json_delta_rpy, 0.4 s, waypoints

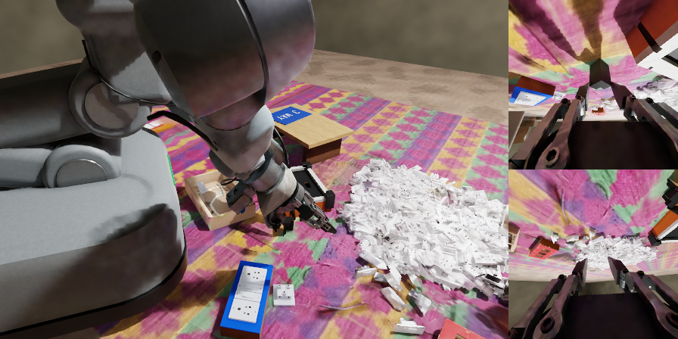R 343 -295 171, 70 -5 -71, 7 100 0, 40. L 330 -116 51, 20 -55 -81, 94 33 1, 39. Camera -5 -793 663, 28 81 -51, 95 -32 0

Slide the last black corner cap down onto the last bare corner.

{"right": {"position": {"x": 0.0, "y": -0.1, "z": 0.0}, "rotation": {"roll": 0.0, "pitch": -0.1, "yaw": -0.1}, "grip": 0.40}, "left": {"position": {"x": 1.0, "y": -0.8, "z": 0.0}, "rotation": {"roll": -0.5, "pitch": 0.1, "yaw": -0.1}, "grip": 0.54}}
